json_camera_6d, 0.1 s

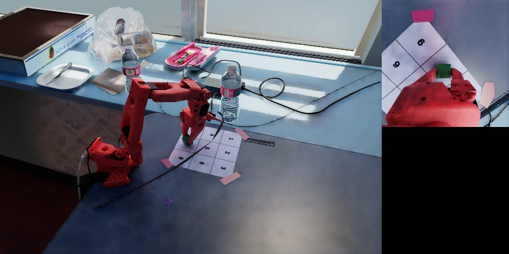R -10 28 745, -18 82 55, -54 -55 64, 21. Camera 529, 1 -76 -65
{"arm": {"position": [-0.010, 0.028, 0.745], "rotation": [-0.820, 0.180, -0.544, -0.542, -0.549, 0.636], "gripper": 0.021}}

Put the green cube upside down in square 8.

{"arm": {"position": [-0.011, 0.029, 0.749], "rotation": [-0.804, 0.132, -0.580, -0.546, -0.548, 0.634], "gripper": 0.011}}
